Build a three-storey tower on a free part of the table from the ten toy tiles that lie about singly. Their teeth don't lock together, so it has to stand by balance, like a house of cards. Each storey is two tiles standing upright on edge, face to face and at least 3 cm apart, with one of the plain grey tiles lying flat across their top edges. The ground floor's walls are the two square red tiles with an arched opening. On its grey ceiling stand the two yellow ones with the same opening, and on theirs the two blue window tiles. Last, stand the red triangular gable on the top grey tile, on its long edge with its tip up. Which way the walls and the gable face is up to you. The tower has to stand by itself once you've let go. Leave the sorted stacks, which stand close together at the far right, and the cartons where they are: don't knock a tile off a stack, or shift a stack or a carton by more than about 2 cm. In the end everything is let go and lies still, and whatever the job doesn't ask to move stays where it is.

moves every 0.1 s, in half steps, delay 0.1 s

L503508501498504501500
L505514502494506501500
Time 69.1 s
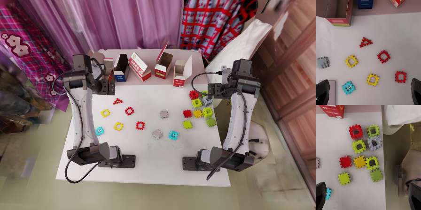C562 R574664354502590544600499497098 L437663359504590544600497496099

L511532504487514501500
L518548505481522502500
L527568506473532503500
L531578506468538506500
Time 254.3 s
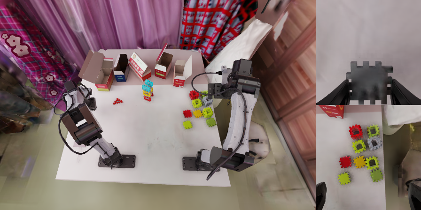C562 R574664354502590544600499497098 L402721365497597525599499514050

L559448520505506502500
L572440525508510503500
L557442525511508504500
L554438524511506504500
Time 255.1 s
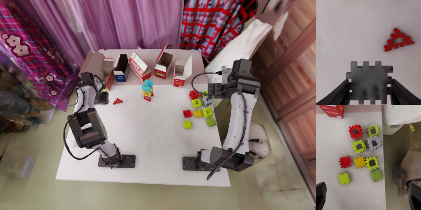C562 R574664354502590544600499497098 L422712371502596526600498500050

L559440520508506503500
L571436523511508504500
L558442522511506504500
L555442520510504502500
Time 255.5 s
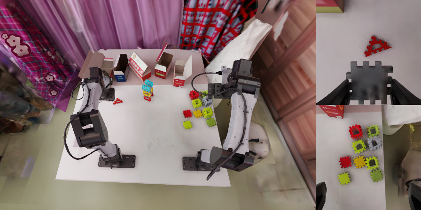C562 R574664354502590544600499497098 L432707374504596527600498493050

L556440519510504502500
L570434524510508502500
L559446520509506500500
L556450519507506501500
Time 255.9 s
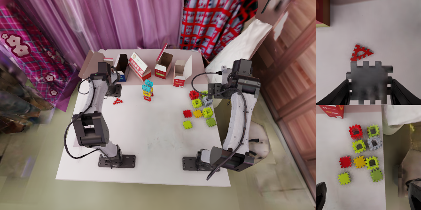C562 R574664354502590544600499497098 L443701378505595530599499487050

L558456518504506500500
L571452521504508500500
L560460517504506500500
L557460516504506500500
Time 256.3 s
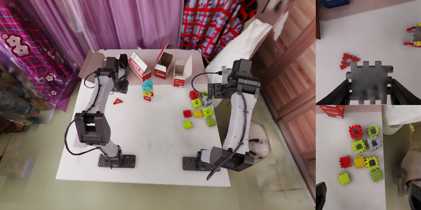C562 R574664354502590544600499497098 L453695381508594532598499481050

L558460518504506500500
L572452525504508500500
L561460519504508500500
L557460516504506500500
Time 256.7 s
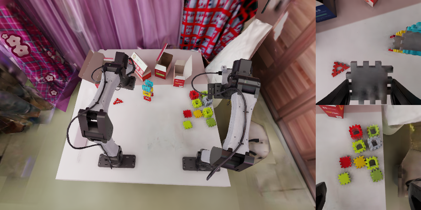C562 R574664354502590544600499497098 L463690384510594533597499474050

L558460513503506501500
L572454520504508500500
L561462514504508500500
L558466512503508501500
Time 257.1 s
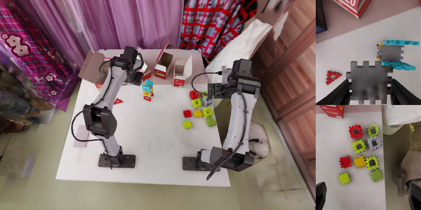C562 R574664354502590544600499497098 L474685387513593534595499468050

L553468511503506501500
L550468515503506501500
L545482508
L535492504496504502500
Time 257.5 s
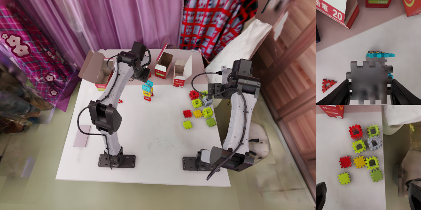C562 R574664354502590544600499497098 L482681390514593534593499463050

L521508502495500502500
L514514502493500503500
L508518499493498505500
L506516499495498504500
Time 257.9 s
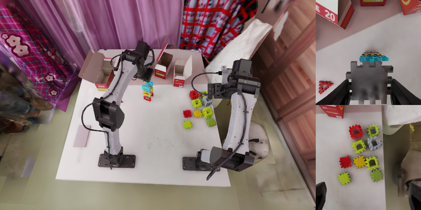C562 R574664354502590544600499497098 L485684391514594530592499462050

L507510501
L506508499499498503500
L506510499
L506514499496498502500
L508518499
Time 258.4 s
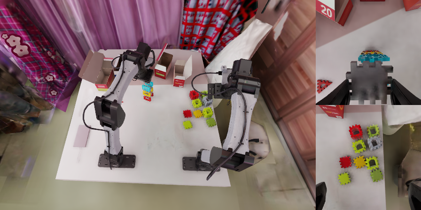C562 R574664354502590544600499497098 L485686390513595527592499462050

L507512501
L507508501
L508502503
L508502503
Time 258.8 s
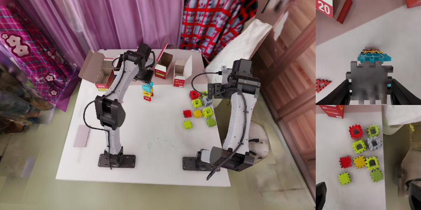C562 R574664354502590544600499497098 L485688390512596526593498462050

L506502504
L507502501
L507502501
L508502503
L508500503
L508500503
L508500503
L508500503
L508500503
L506500504
L504500505
L500498504
L500498504
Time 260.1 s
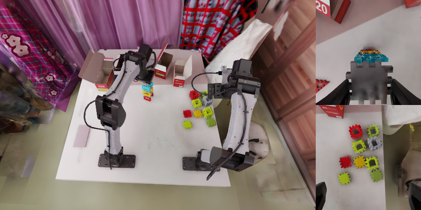C562 R574664354502590544600499497098 L486688390512596526593498462050

L500498504
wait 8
L500500500498500501500
L500504500
L499508498496500502500
L500512496
L499514494495500502500
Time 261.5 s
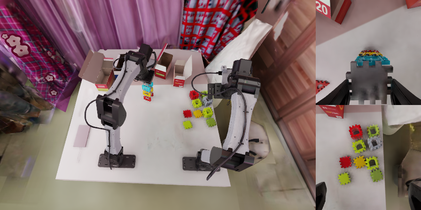C562 R574664354502590544600499497098 L486689391512596525593499463051

L499518494493502503500
L499522494493502503500
L499520492493502503500
L498514490495502502500
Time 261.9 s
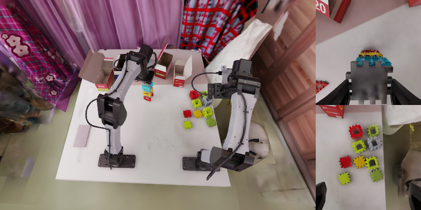C562 R574664354502590544600499497098 L486691391511596524593499463051

L498512490495502502500
L498512490495502502500
L498510490
L499510492
L499510492
L498510490
L498510490
L498508490
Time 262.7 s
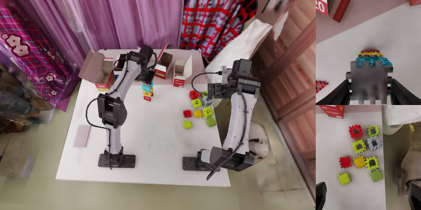C562 R574664354502590544600499497098 L486692391511597523593499463051

L498508490
L498508490
L498508490
L498508490
L499506492
L499504494
L499502494
L498502495
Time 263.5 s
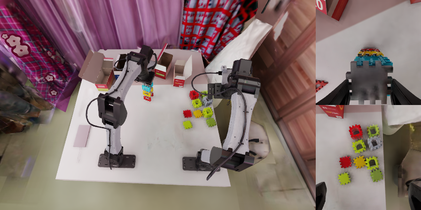C562 R574664354502590544600499497098 L486692390510597522593499463051

L498502495
L498500496
L498498496
L498498496
L498498496
L498498496
L498498496
L498498496
L498498496
hold
L498498496498500501520
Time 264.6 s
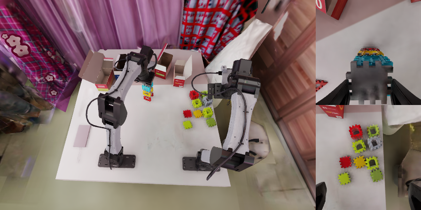C562 R574664354502590544600499497098 L486693390510597522593499463051

L499498498500500500520
L499498498500500500512
hold
hold
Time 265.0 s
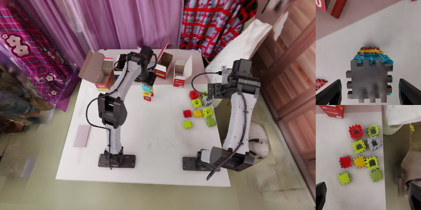C562 R574664354502590544600499497098 L486693390510597521593499463070

hold
L500490500
L499484498
L497468497
L496454495
L478454486498492501500
L461466471493486503500
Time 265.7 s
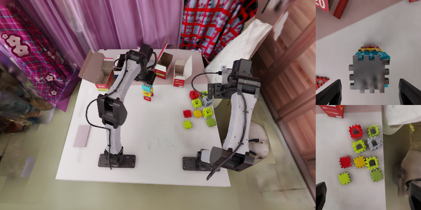C562 R574664354502590544600499497098 L485689389510597522593499463070

L440492459486478504500
L424504453486470504500
L423506455490468502500
L426512461493466503505
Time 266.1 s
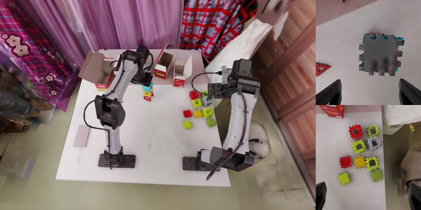C562 R574664354502590544600499497098 L478690383506599514595499470070

L430518470494466501505
L429530473494464501500
L446518487500470500500
L450520496502472499500
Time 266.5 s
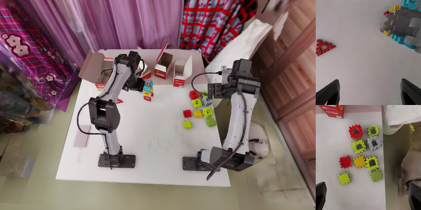C562 R574664354502590544600499497098 L467696376501600505599499485074

L450526500502470499500
L437540497499466498500
L450528500501470497500
L454528505501472497505
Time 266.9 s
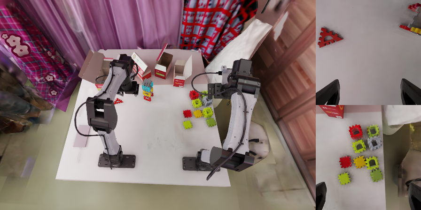C562 R574664354502590544600499497098 L459704375500600501600500498074

L454532509503470497505
L444548507499466498500
L454538505499472498500
L457542512497474499500
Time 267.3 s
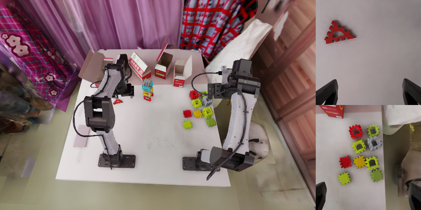C562 R574664354502590544600499497098 L451710374500600499599500511079

L456552515497474497500
L459556512494476496500
L457556511494478496505
L467544515497484497505
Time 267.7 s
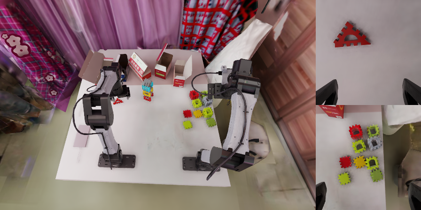C562 R574664354502590544600499497098 L445717375500600496598501522080

L478534514499488498500
L480532513499492498500
L481528511501494497500
L480528509501494497500
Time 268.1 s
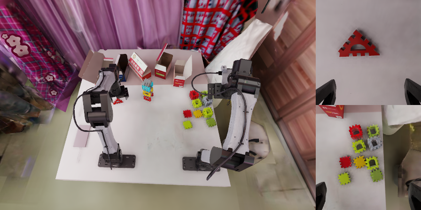C562 R574664354502590544600499497098 L441722378500600496597501525083

L485522505
L487520506
L490520507
L487522506
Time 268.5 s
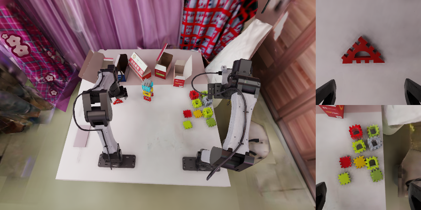C562 R574664354502590544600499497098 L439724379500600497596501527083

L486520504
L486518504
L488518503
L492514501
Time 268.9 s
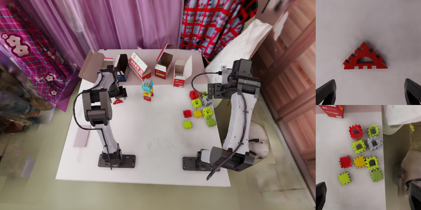C562 R574664354502590544600499497098 L438726380500600497596501527083

L494512501
L495510498
L495508498
L495508498
L495508498
L495508498
L495508498
L495508498
L495508498
L495508498
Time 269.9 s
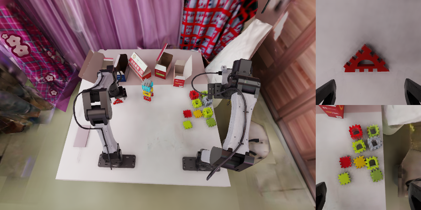C562 R574664354502590544600499497098 L437727380500600497596501527083

L497504499
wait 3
L502506499
L502512499
L501518497
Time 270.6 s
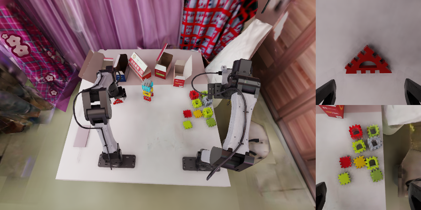C562 R574664354502590544600499497098 L437728380501600496596500528083

L501520497
L501518497
L500516500
L500518500
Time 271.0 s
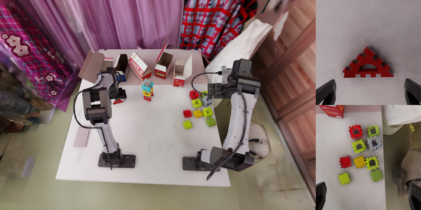C562 R574664354502590544600499497098 L437731379501600496596500528083

L501516502
L500518500
L500516500
L500516500
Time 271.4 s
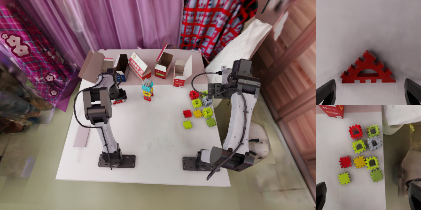C562 R574664354502590544600499497098 L437733379501600496596500528083

L501514502
L501514502
L500514500
L502514499
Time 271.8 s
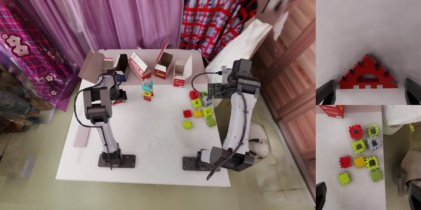C562 R574664354502590544600499497098 L437735379501600496596500528083

L500500500
L500500500
L500498500
L499496503
L499494503
L499494503
L499494503502500499495
L499494503502500499495
L499494503502500499494
L501494502502500499494
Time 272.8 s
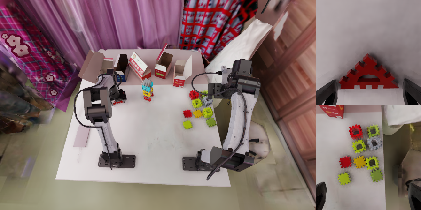C562 R574664354502590544600499497098 L437735379501600496596500528078

L502496504502500499494
L503496503502500499494
L503496503502500499494
L503496503502500499494
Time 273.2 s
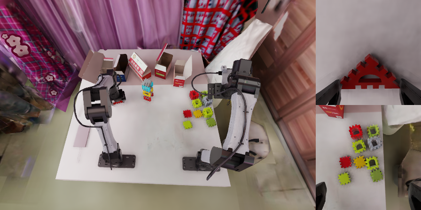C562 R574664354502590544600499497098 L436735379501600496596500528070

L503496503502500499494
L503494503502500499494
L503496503502500499494
L503496503502500499495
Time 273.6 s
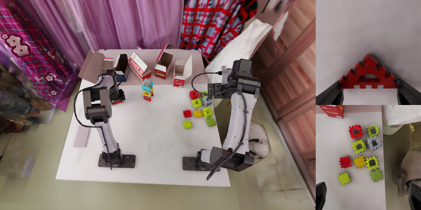C562 R574664354502590544600499497098 L436735379501600496596500528065

L503496503502500499495
L503496503502500499507
L503496503
L503496503
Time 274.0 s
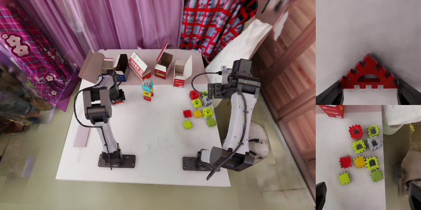C562 R574664354502590544600499497098 L436735379501600496596500528065

L503496503
L502496504
L501496502
L501496502
L501496502
L501496502
L502496504
L503496503
L502496504
L501496502
L501496502
L502496504
L501496502
L501496502
L501496502
L501496502
L501496502
L501496502
L501496502
L501496502
L501496502
hold
